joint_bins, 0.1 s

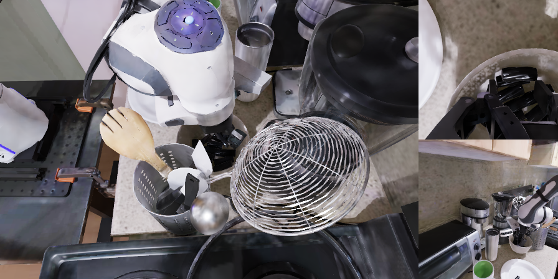R joints -8 15 0 -137 23 155 99, 523 -61 43, 13 16 -98, 78 -63 0, 48. Camera 498 -343 546, 0 48 -88, 100 -2 -1

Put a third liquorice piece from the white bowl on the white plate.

128 128 128 128 128 128 128 139
